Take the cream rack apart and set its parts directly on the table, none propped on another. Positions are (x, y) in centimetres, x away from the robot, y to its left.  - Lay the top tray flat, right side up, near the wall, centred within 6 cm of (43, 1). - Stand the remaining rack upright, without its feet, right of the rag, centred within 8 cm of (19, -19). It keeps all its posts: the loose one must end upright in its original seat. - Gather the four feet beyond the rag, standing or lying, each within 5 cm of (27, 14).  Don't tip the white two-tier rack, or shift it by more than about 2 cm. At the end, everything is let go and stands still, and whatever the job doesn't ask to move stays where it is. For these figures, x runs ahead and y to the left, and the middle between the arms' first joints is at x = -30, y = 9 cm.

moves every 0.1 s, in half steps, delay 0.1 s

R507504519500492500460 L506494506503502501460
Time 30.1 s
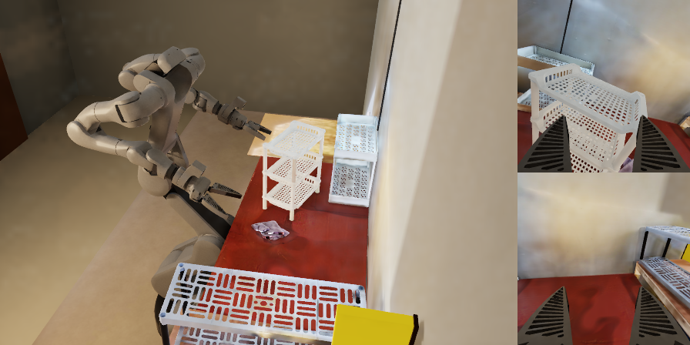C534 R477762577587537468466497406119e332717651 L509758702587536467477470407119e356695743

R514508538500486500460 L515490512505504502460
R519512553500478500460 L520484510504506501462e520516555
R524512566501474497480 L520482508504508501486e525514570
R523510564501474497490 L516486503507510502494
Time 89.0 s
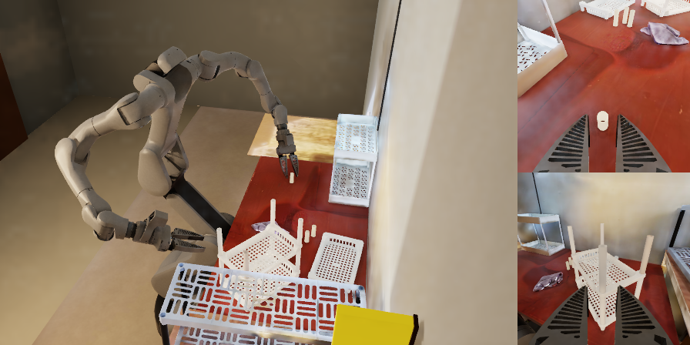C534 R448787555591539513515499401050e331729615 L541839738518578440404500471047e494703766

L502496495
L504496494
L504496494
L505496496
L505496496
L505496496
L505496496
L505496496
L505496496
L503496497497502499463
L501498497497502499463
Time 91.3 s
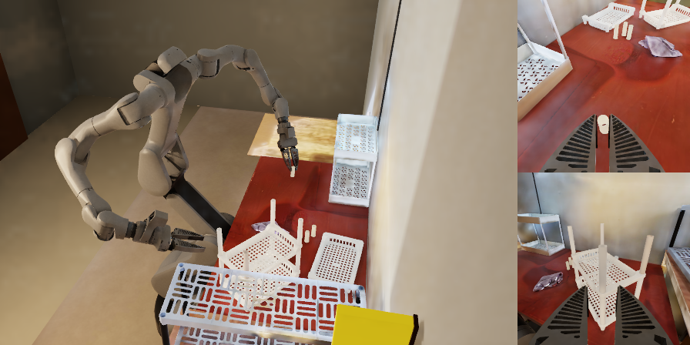C534 R448787555591539513515499401050e331729615 L543828736519577439404501471020e491692772

L491506505
L491506505
L491506505
L491506505
L491506505
L495504504
L495504504
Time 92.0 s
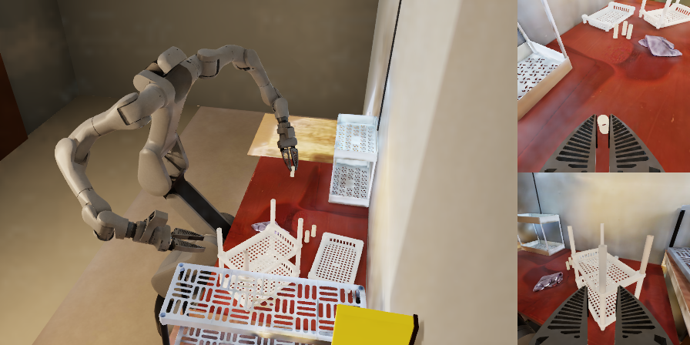C534 R448787555591539513515499401050e331729615 L542828737519577439404501471020e491691772

L494504502
L495504504
L495504504
L495504504
L495504504
L495504504
L495504504
L497504503
L499504481
L502502459500496500490
L510496435
L514492427497494499490
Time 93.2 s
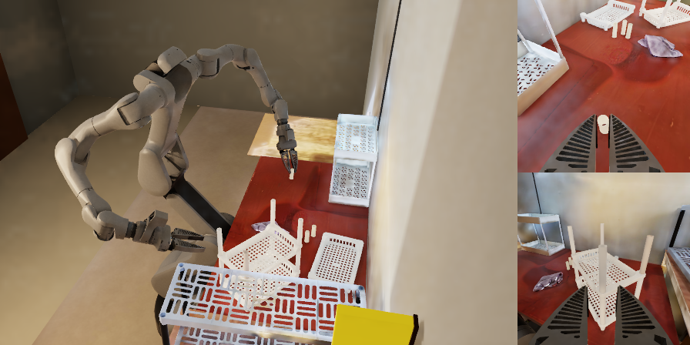C534 R448787555591539513515499401050e331729615 L542829732519578440404500470020e491690772

L513492423499494498490
L509494448
L511494447498496501490
L510498435500494500490
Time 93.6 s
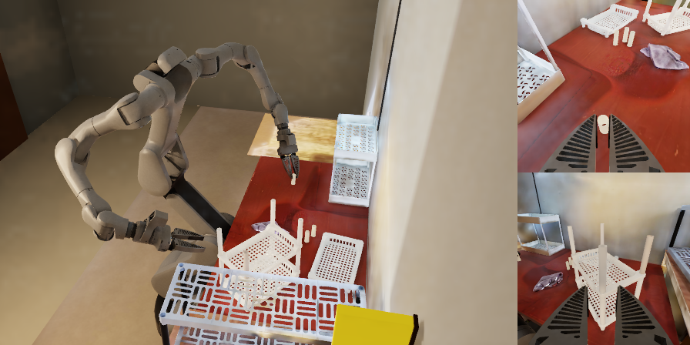C534 R448787555591539513515499401050e331729615 L543829720521577440406500467020e491687772

L512494421499494498490
L509492443
L509494443498496501490
L513496431498494501490
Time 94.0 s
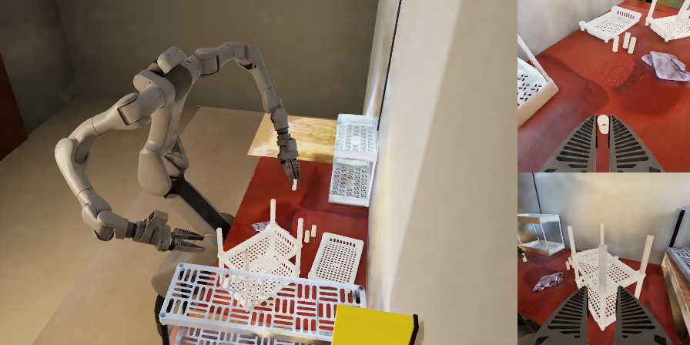C534 R448787555591539513515499401050e331729615 L544829708523578441407500464020e494685770

L511494419500494500490
L503498444
L505496443498498501490
L511496432497494499490
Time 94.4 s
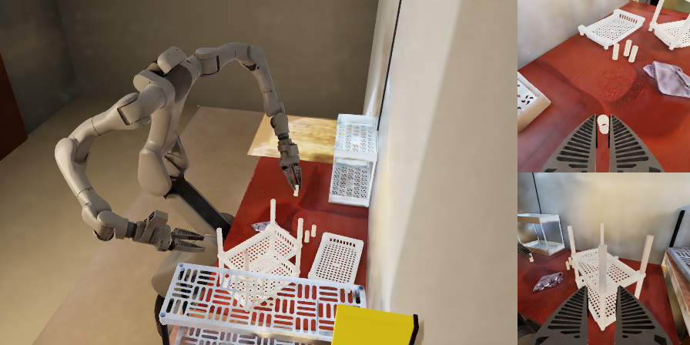C534 R448787555591539513515499401050e331729615 L546828695525578442408500461020e498685766

L504500422
L497502446501498502490
L499502445501496502490
L505500432500494500490
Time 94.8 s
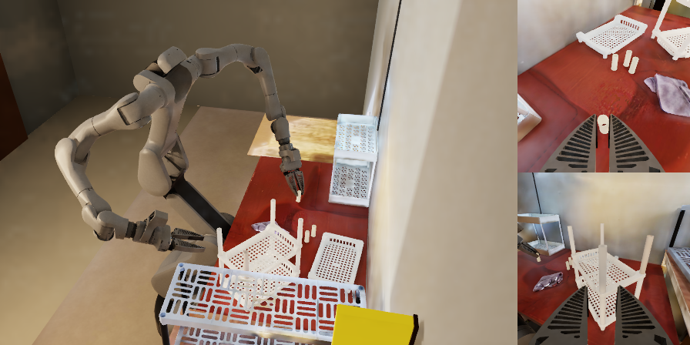C534 R448787555591539513515499401050e331729615 L547828683527577443409500458020e502685760

L502500423500496500490
L497502446
L497502446499496503490
L504500435498494501490
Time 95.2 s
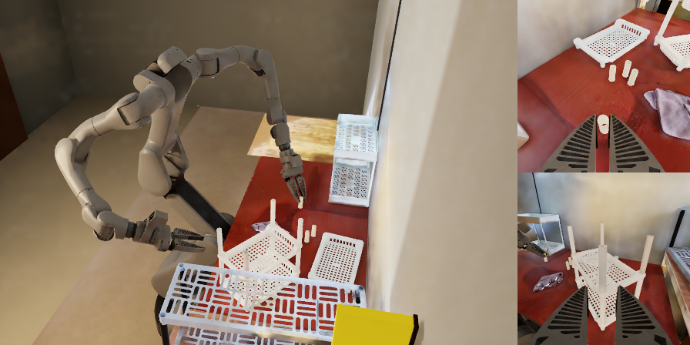C534 R448787555591539513515499401050e331729615 L549828671529577443411501455020e506686754

L500502423500496500490
L495504446
L495504444501496502490e509514473
L503502433501494502490e509518467
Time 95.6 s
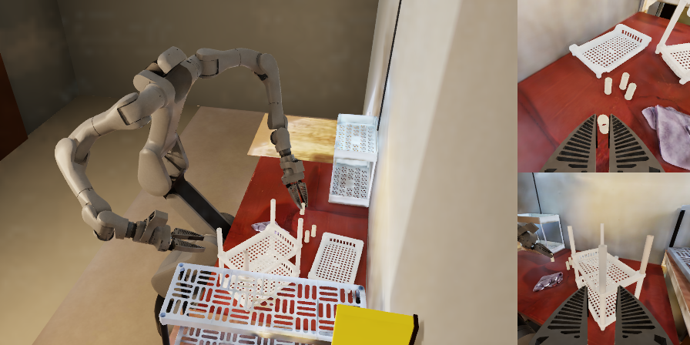C534 R448787555591539513515499401050e331729615 L550827658531577444412501452020e509688746

L494508432501496502490
L496510453
L500522466501498502490
L508532474
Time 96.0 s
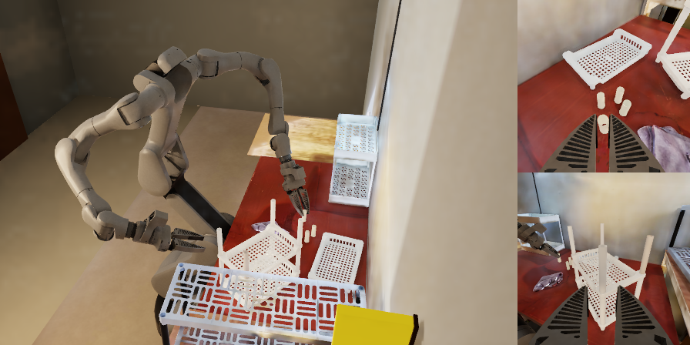C534 R448787555591539513515499401050e331729615 L551828647532577445413501450020e511691739

L504534477
L503526478
L503518480
L502514482498498501490
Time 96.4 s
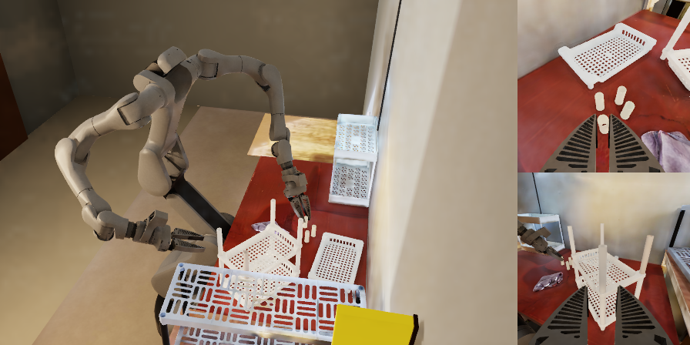C534 R448787555591539513515499401050e331729615 L552834643532578446413501450020e512695734

L502508487
L501506491
L504506492
L504508492
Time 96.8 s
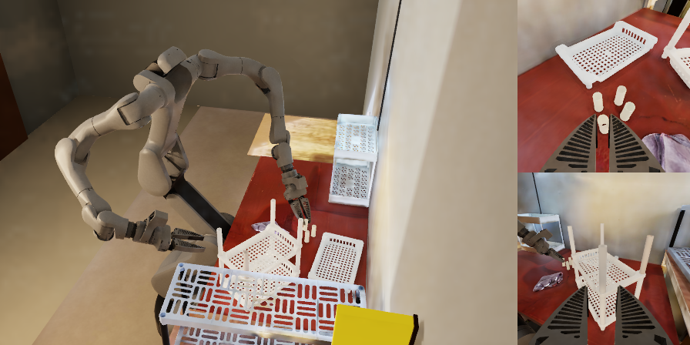C534 R448787555591539513515499401050e331729615 L552836642532578446414501450020e512697732

L504508492
L501508491
L501506491
L499506496
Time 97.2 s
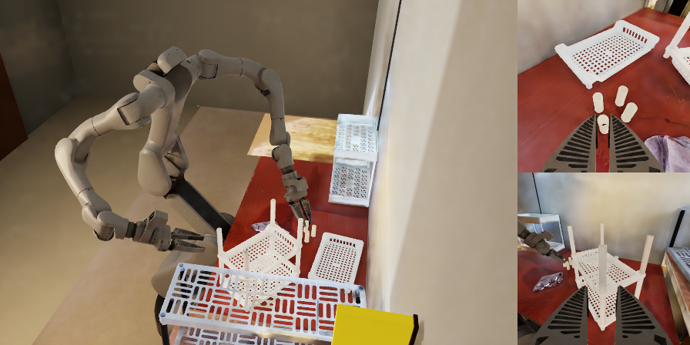C534 R448787555591539513515499401050e331729615 L553838641533577446414501450020e512699730

L497504499
L496504499
L496504501e496508508
L496504501
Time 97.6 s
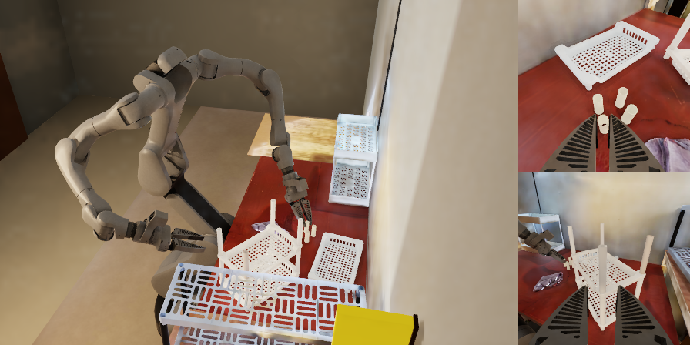C534 R448787555591539513515499401050e331729615 L553838640533577445414501450020e512699730

L495506504
L496504501
L497504503
L497504503
L496504501
L496504501
L496504501
L496504501
L496504501500500500514
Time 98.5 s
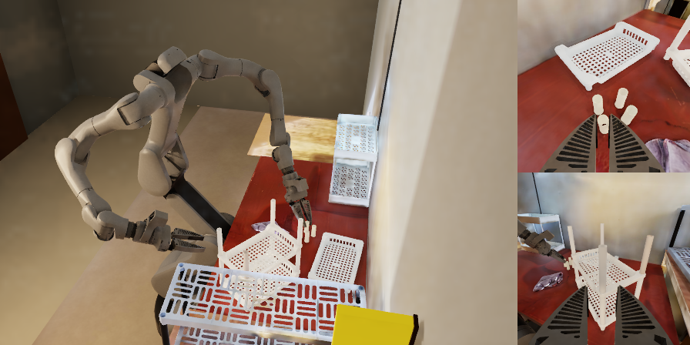C534 R448787555591539513515499401050e331729615 L553838640533577445414500449020e511700731

L497504503500498500512
L497504503500498500509
hold
hold
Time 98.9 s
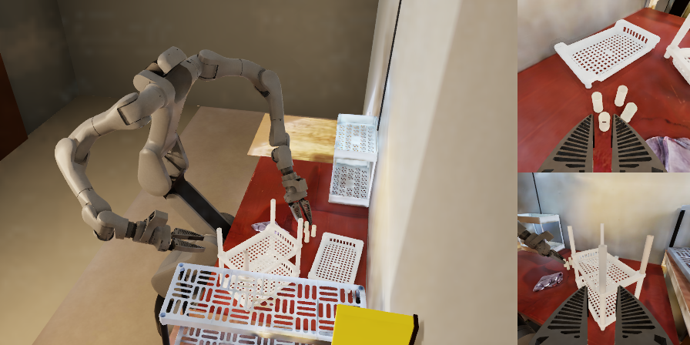C534 R448787555591539513515499401050e331729615 L552839641533577446414500449030e511700731

L501498497
L500482500
L498468501
L498442511
L495422521
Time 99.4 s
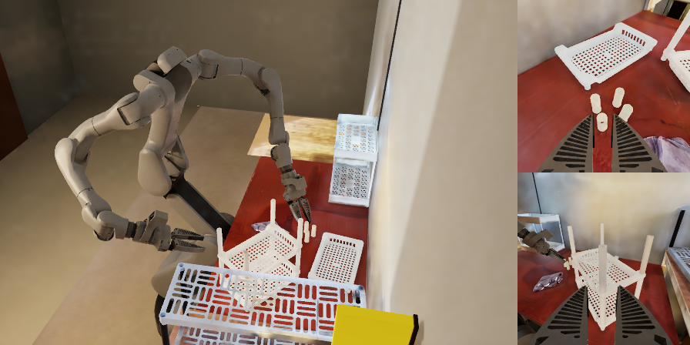C534 R448787555591539513515499401050e331729615 L551835641532577445414500449031e511697734

L493416532
L488420543
L490440536e478464568
L498454524e480478552
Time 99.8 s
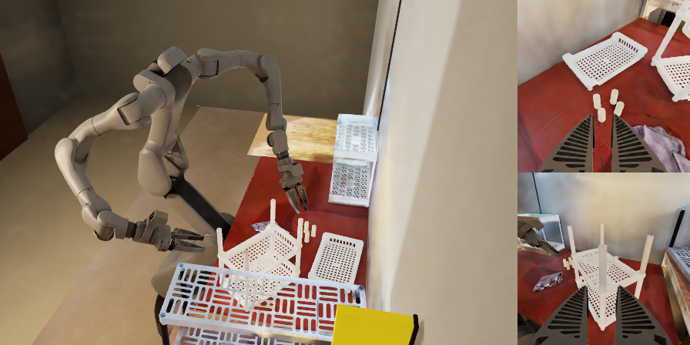C534 R448787555591539513515499401050e331729615 L547821648532577445414500449031e510687745

L499480515
L504492505
L504496501
L503498501
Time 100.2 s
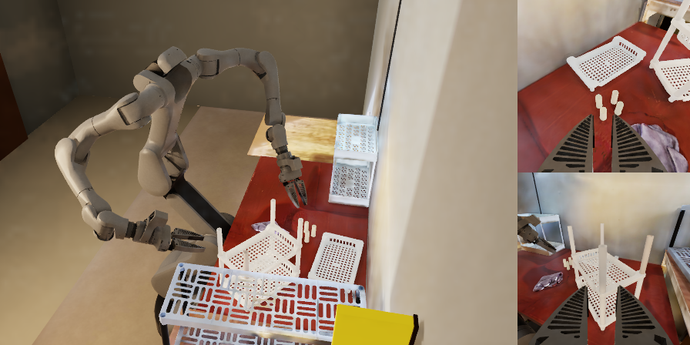C534 R448787555591539513515499401050e331729615 L546817650533577445414500448031e508685751

hold
hold
hold
hold
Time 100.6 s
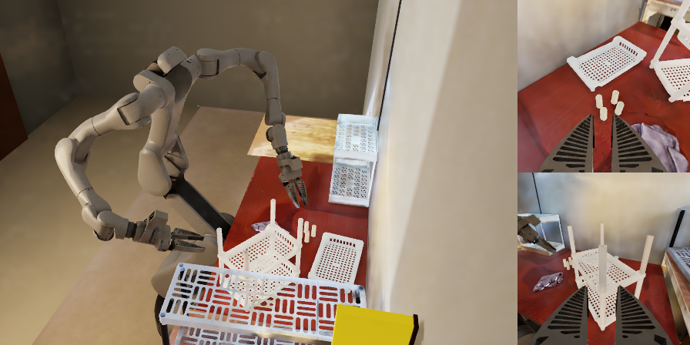C534 R448787555591539513515499401050e331729615 L546817650533577445414500448031e508685751

hold
hold
hold
hold
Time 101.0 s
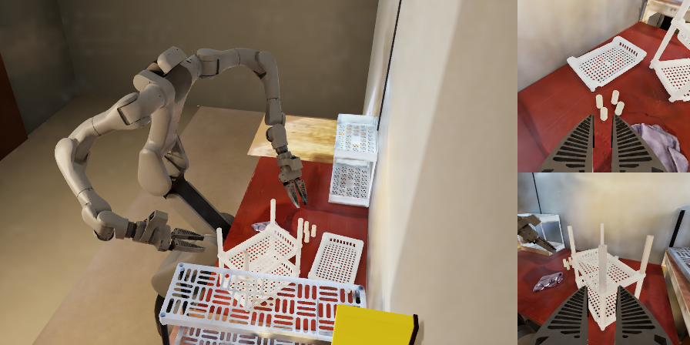C534 R448787555591539513515499401050e331729615 L546817650533577445414500449031e508685751

hold
hold
hold
hold
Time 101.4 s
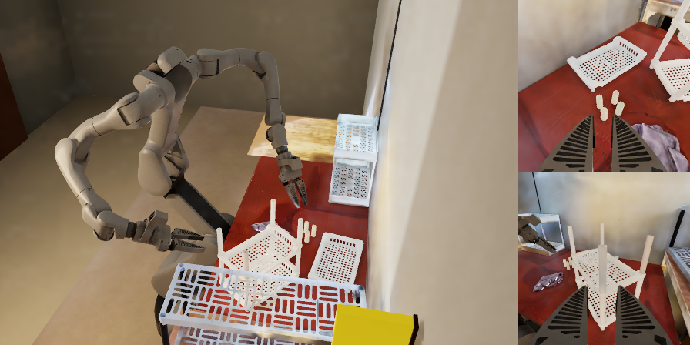C534 R448787555591539513515499401050e331729615 L547817650533577445414500449031e508685751

done
